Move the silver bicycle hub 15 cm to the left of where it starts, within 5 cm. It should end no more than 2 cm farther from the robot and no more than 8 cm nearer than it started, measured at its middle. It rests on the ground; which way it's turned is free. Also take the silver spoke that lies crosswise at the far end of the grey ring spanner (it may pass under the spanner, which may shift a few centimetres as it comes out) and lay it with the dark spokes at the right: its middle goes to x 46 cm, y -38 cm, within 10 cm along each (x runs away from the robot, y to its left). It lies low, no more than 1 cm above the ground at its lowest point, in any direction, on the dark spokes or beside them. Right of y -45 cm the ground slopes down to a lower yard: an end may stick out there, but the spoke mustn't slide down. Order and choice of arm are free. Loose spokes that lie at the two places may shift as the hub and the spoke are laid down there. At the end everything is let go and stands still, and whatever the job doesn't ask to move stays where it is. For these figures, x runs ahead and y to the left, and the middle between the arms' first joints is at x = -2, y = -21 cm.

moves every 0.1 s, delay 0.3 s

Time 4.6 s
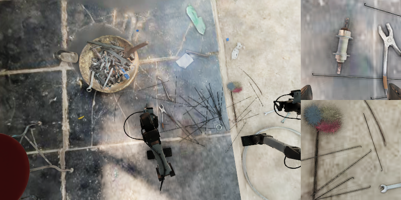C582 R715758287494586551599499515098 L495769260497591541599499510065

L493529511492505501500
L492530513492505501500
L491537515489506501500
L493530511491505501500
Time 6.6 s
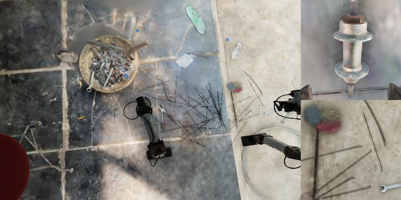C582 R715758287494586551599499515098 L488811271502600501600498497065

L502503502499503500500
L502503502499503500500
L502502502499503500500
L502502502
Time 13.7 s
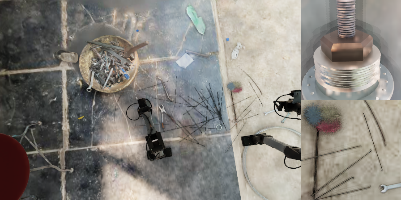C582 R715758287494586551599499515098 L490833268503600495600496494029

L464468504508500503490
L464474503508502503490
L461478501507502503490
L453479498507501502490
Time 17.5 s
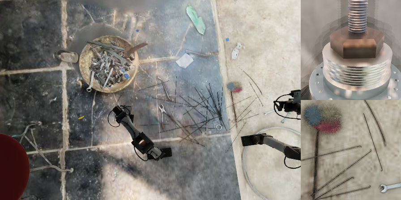C582 R715758287494586551599499515098 L451834259502600498600498492064

hold
L501483499
L501468499
L499446504504504499500
L493428513511509501500
L500426529516514500500
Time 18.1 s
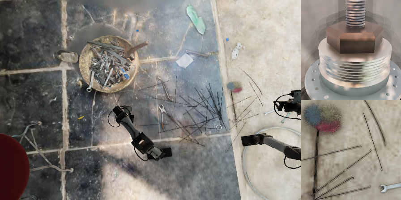C582 R715758287494586551599499515098 L452834257504600496600495493064

L511431543519517499500
L520452550518517497500
L528470552515517496500
L531484549513516495500
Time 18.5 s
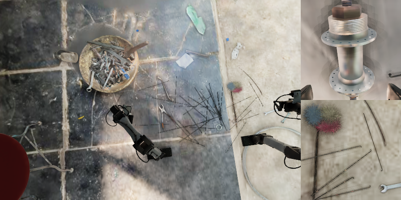C582 R715758287494586551599499515098 L452819259509600497599491486064

L530493547511515494500
L530495546510514493500
L530494547510513493500
L531492547511513494500
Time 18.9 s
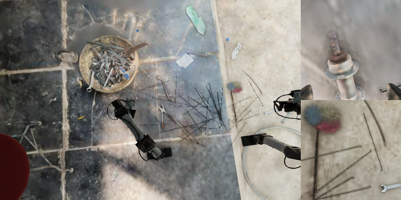C582 R715758287494586551599499515098 L458811273511599508595492469064

L532492546510514493500
L532492546510514493500
L532493546510514493500
L533493545510514493500
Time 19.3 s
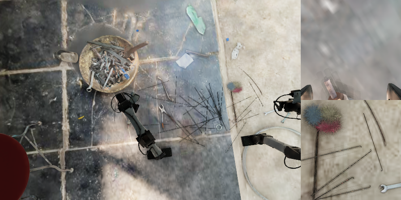C582 R715758287494586551599499515098 L466812286518598513590490457064

L533492544511514493500
L531497544512514493500
L530503543512514493500
L528506539511514494500
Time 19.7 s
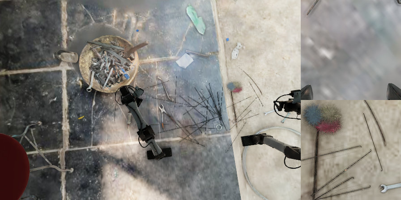C582 R715758287494586551599499515098 L473813299525595517583488446064

L524503528508511495500
L518503521507509495500
L514503518508508496500
L512506516507507496500
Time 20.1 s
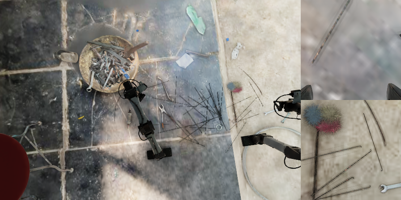C582 R715758287494586551599499515098 L479817310531593522576490435064

L512507513506507496500
L513508510504507496500
L512506510504506496500
L512504510504505497500
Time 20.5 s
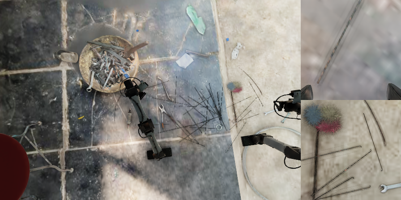C582 R715758287494586551599499515098 L481820315533591525572492431064

L511502511505505497500
L512500511505505497500
L513502510504505497500
L512501509504505497500
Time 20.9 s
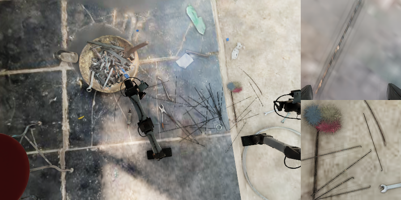C582 R715758287494586551599499515098 L481824316535590524570492429064

L512497508504504497500
L511493508504504497500
L511493507504503497500
L511493507504503498500
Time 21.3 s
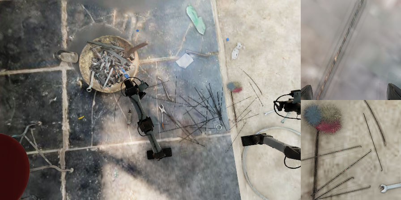C582 R715758287494586551599499515098 L481827317536590524569492428064

L511493505503503498500
L512493504502503497500
L512493504502503497500
L511493505503503498500
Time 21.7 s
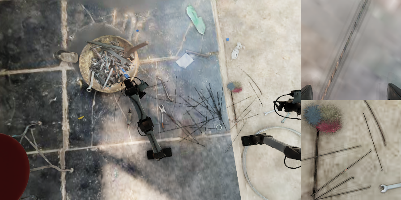C582 R715758287494586551599499515098 L481827318536590526568493427064

L511493505503503498500
L512493504502503497500
L512493504502503497500
L511493505503503498500
L511492506503503498500
L512493505503503497500
L511493505503503498500
L511493505503503498500
L512493504502503498500
L512493504502503497500
L512493504502503497500
L511493505503503498500
L511492506503503498500
L511493504503503498500
L511493505503503498500
L512493504502503497500
L512491504502503497500
L511491505503503498500
L510491507504503498500
L511492505503503498500
